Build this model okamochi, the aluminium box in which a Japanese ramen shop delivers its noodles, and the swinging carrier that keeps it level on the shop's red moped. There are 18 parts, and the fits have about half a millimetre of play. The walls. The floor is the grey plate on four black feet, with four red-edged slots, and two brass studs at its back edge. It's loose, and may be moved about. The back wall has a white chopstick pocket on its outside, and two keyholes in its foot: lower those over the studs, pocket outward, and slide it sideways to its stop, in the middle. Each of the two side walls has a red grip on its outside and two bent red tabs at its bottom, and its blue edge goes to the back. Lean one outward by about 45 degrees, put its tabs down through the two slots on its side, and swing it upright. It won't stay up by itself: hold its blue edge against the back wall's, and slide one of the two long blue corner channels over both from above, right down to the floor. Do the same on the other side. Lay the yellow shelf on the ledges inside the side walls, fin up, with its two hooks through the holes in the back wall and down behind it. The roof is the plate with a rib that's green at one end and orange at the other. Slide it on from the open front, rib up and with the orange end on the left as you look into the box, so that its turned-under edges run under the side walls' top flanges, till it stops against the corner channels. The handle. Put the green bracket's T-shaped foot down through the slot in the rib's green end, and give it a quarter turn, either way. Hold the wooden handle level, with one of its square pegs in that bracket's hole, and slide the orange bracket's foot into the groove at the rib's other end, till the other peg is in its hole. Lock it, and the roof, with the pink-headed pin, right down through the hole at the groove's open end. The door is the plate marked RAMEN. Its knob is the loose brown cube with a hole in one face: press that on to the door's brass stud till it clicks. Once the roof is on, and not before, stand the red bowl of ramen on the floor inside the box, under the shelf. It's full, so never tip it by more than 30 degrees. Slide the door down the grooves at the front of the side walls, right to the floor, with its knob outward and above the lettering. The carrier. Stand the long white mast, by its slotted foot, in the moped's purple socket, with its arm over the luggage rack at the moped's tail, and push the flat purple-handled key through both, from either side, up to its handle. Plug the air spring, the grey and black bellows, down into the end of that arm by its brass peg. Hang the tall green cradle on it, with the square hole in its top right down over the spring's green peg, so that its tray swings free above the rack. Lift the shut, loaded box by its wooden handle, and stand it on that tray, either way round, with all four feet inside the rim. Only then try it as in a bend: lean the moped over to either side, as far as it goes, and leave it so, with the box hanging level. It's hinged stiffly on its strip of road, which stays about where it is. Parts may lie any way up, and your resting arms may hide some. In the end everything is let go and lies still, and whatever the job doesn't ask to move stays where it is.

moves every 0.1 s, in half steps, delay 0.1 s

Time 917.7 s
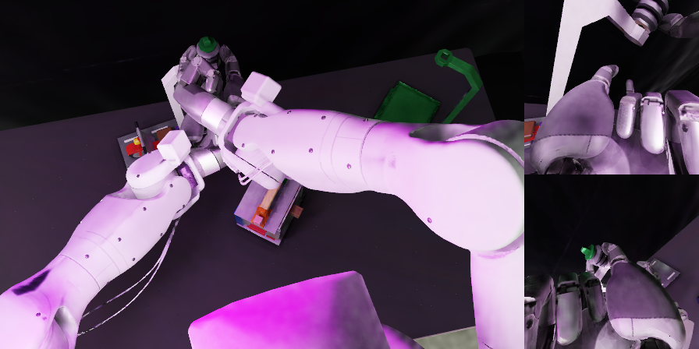C572 R479682363498504600600504502034e556615288 L482707360508462592597525502030e421677247

R501490504
hold
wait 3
R500496500501508498490
R500494500501514498490
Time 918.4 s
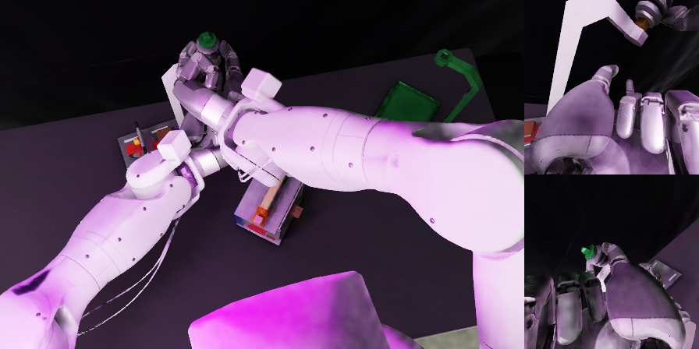C572 R479680363501503600600503499034e556615288 L482707360508462592597525502030e421677247

R497496497500508500490
hold
hold
hold
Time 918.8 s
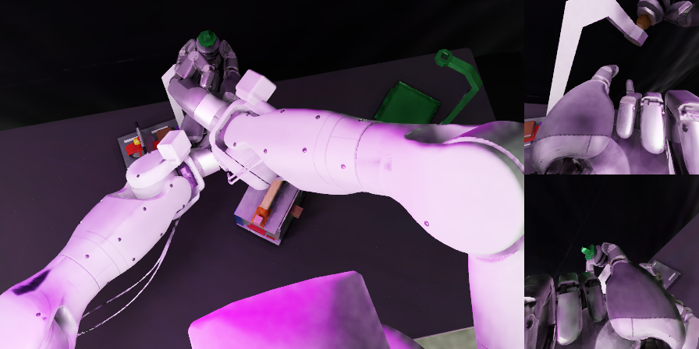C572 R479680363504503600600503496034e555615287 L482707360508462592597525502030e421677247

R499500502
hold
R500506500
R498512499
R500514500
R500514500
R499512502
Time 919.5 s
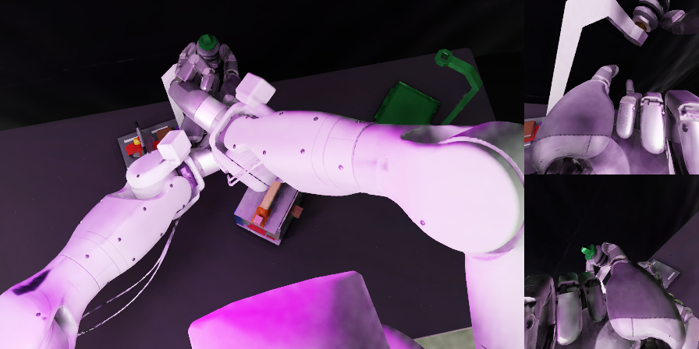C572 R479683363504503600600503496034e554617288 L482707360508462592597525502030e421677247

R499510502
R500504500
hold
hold
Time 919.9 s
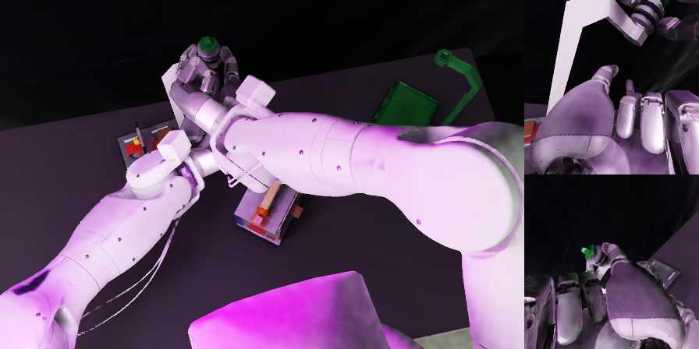C572 R479684363504503600600503496034e554617288 L482707360508462592597525502030e421677247

hold
R500502500501500498514
hold
R500502500500500500496
R500500500500500500491
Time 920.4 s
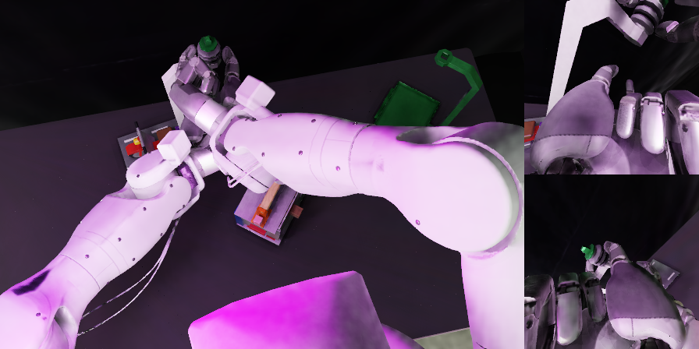C572 R479684363504503600600503496039e553617288 L482707360508462592597525502030e421677247

hold
hold
hold
hold
R500494500500500500520
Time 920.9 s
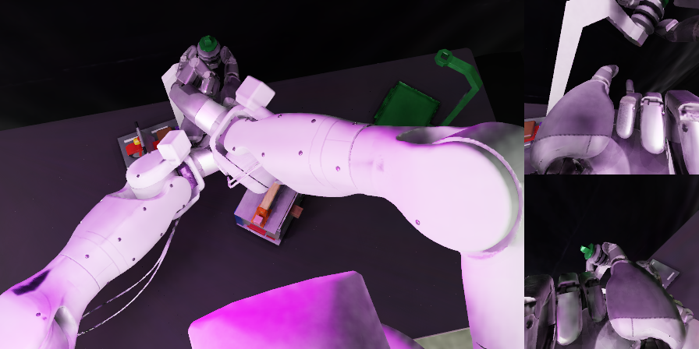C572 R479684363504503600600503496036e554617288 L482707360508462592597525502030e421677247

R501490498500500500520
R501494498500500500510
hold
hold
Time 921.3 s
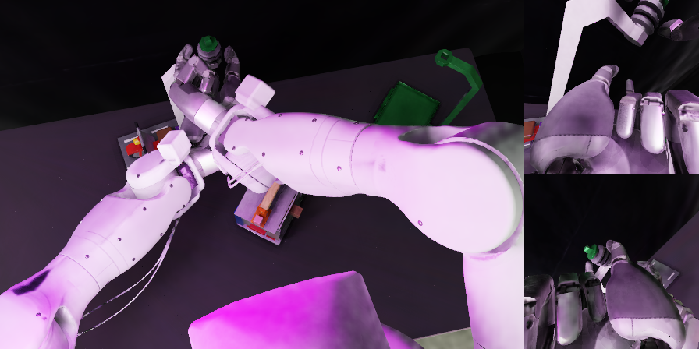C572 R479683363504503600600503496052e554616288 L482707360508462592597525502030e421677247

hold
R501500488
R500500477
R505494458493502504500
R514492442485506508500
R550484452462516525500
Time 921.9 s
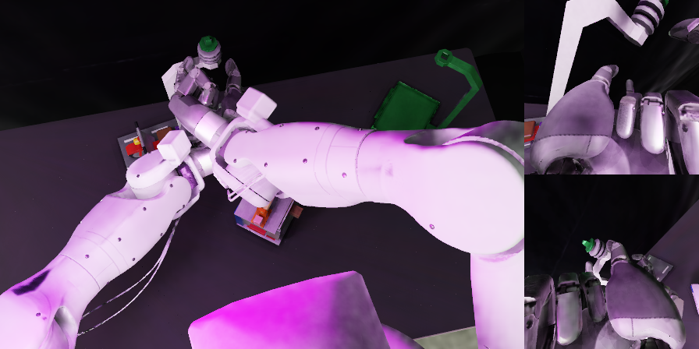C572 R480682354506509599600505493052e561613287 L482707360508462592597525502030e421677247

R582478464438524539500
R594476474432528544500
R596482476432528546500e653514488
R599486479431530548500e648530480
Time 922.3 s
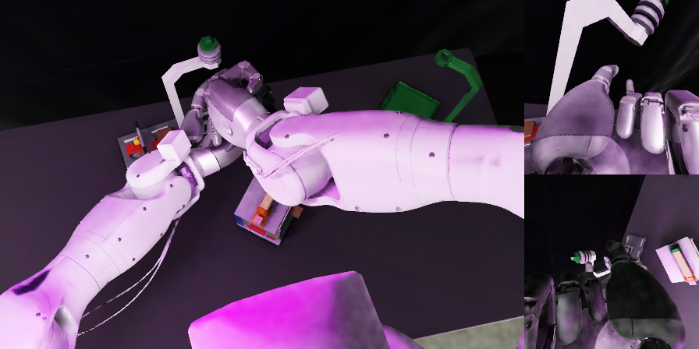C572 R499678347514558580591525466052e585611285 L482707360508462592597525502030e421677247

R602488482432534550500
R601490486438536552496
R604494491440538552500
R607498494444542555495
